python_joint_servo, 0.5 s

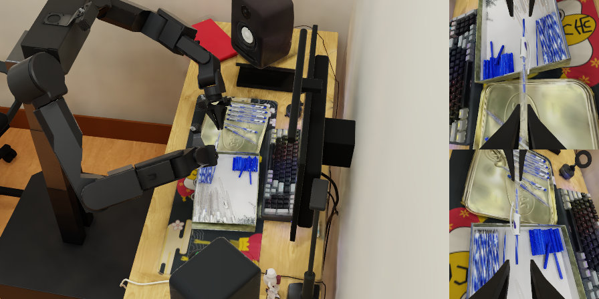R joints -35 26 41 -81 -4 54 18, 470 -52 84, 30 70 -65, 91 -1 41, 23. L joints 38 -33 -50 84 12 -47 -23, 466 88 80, 33 -62 -71, -91 -1 -41, 8. Camera 788 -1496 1726, -13 66 -74, 98 19 0
right.servo_j([-0.607, 0.445, 0.711, -1.418, -0.073, 0.940, 0.307])
right.gripper.move(0.023)
left.servo_j([0.664, -0.576, -0.867, 1.474, 0.206, -0.828, -0.398])
left.gripper.move(0.008)

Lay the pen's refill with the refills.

right.servo_j([-0.616, 0.437, 0.719, -1.402, -0.062, 0.943, 0.298])
right.gripper.move(0.024)
left.servo_j([0.682, -0.563, -0.875, 1.474, 0.211, -0.832, -0.400])
left.gripper.move(0.000)
